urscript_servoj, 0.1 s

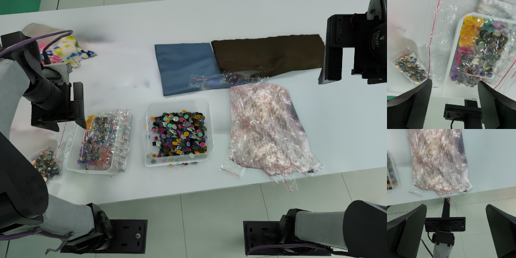R joints -12 85 111 -87 -4 -10, 270 -280 324, 48 -2 -87, -1 -100 2, 87. L joints 21 92 70 -58 2 13, 267 336 112, 18 3 -98, 13 -99 -1, 68. Camera -16 3 701, 42 1 -91, 1 -100 0
servoj([-0.2060, 1.4769, 1.9302, -1.5265, -0.0762, -0.1800]) # right
rq_move(0) # right
servoj([0.3625, 1.6024, 1.2219, -1.0141, 0.0310, 0.2276]) # left
rq_move(55) # left

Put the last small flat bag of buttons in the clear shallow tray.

servoj([0.4796, 1.5305, 1.1725, -1.0056, 0.0270, 0.2084]) # left
rq_move(39) # left
